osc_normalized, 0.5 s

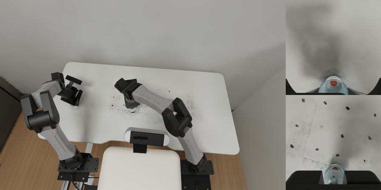R 317 37 80, 32 5 -95, 19 -98 1, 5. L 356 411 40, 29 -14 -95, -39 -92 1, 53. Camera -95 -11 954, 50 -1 -87, 2 -100 3

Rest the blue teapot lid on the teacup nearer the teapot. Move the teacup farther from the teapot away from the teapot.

[-0.001, 0.003, -0.017, 0.000, 0.000, 0.000, 1.00, 0.000, 0.000, 0.000, 0.000, 0.000, 0.000, -0.14]
